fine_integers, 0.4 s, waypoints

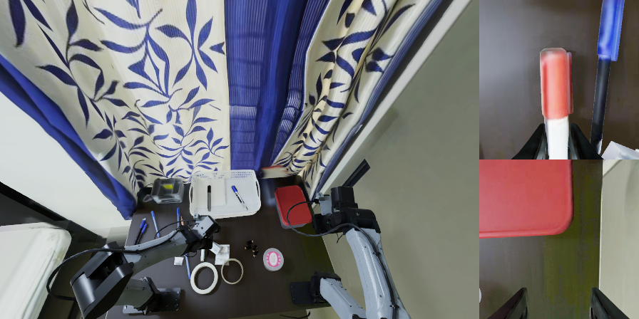R 202 -330 179, 30 2 -96, 5 -100 -1, 44. L 210 138 22, 31 -1 -95, -4 -100 0, 17. Camera -47 -14 901, 63 -2 -78, -4 -100 0
20248,-33041,17916,-30922,-733,-4684,4385,20954,13791,2221,31004,-651,4853,1727

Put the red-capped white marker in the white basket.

20273,-33105,17938,-30900,-823,-4623,4472,20781,13757,4211,31087,-602,4562,0
